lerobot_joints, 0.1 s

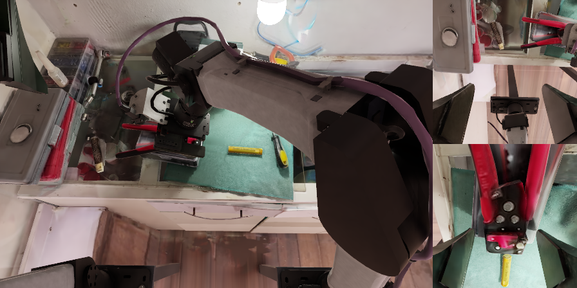R joints 40 114 87 -46 -18 -46, 305 60 71, 0 41 -91, 100 -2 -1, 79. L joints 12 84 109 -88 5 9, 265 276 318, 46 0 -89, 3 -100 1, 87. Camera 59 -13 567, 43 2 -90, 1 -100 -2
{"right_j1.pos": 39.6, "right_j2.pos": 114.5, "right_j3.pos": 87.2, "right_j4.pos": -46.3, "right_j5.pos": -18.5, "right_j6.pos": -46.3, "right_grip.pos": 91, "left_j1.pos": 12.0, "left_j2.pos": 84.4, "left_j3.pos": 109.2, "left_j4.pos": -88.3, "left_j5.pos": 5.3, "left_j6.pos": 8.8, "left_grip.pos": 100}

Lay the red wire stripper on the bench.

{"right_j1.pos": 39.6, "right_j2.pos": 114.5, "right_j3.pos": 87.2, "right_j4.pos": -46.3, "right_j5.pos": -18.5, "right_j6.pos": -46.3, "right_grip.pos": 44, "left_j1.pos": 12.0, "left_j2.pos": 84.4, "left_j3.pos": 109.2, "left_j4.pos": -88.3, "left_j5.pos": 5.3, "left_j6.pos": 8.8, "left_grip.pos": 100}
